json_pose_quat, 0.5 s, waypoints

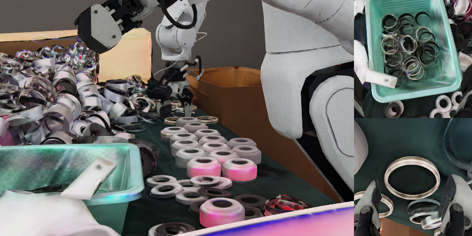R 212 -331 14, 1 1 -100, 70 -71 0, 80. L 461 357 282, 80 -20 -57, -23 -97 2, 120. Camera 472 1114 317, -18 -96 -20, -98 18 0
{"right": {"position": [0.212, -0.331, 0.014], "rotation": [0.002, -0.925, -0.381, -0.004], "gripper": 0.080}, "left": {"position": [0.461, 0.357, 0.282], "rotation": [0.061, 0.882, -0.097, 0.457], "gripper": 0.120}}

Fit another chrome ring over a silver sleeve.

{"right": {"position": [0.211, -0.331, 0.011], "rotation": [0.002, -0.924, -0.381, -0.003], "gripper": 0.055}}
